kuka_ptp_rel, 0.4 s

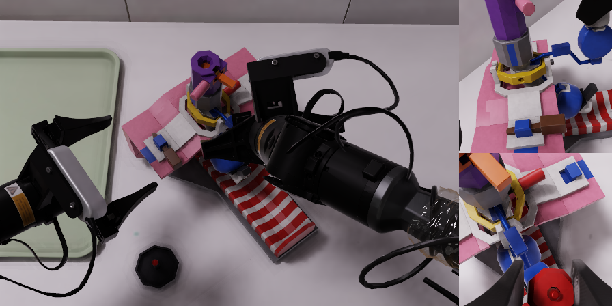R joints 51 98 -71 -34 44 57, 325 -31 197, 56 15 -82, 23 -97 -2, 28. L joints -1 82 -20 64 -54 -21, 283 138 197, 60 -74 -31, -80 -59 -15, 98. Camera -28 -8 864, 43 2 -90, 2 -100 -1

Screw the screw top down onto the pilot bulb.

R: PTP_REL {A1 3.18, A2 6.25, A3 -9.29, A4 -1.56, A5 13.72, A6 14.04}
R: GRIP(18.0)
L: GRIP(99.5)
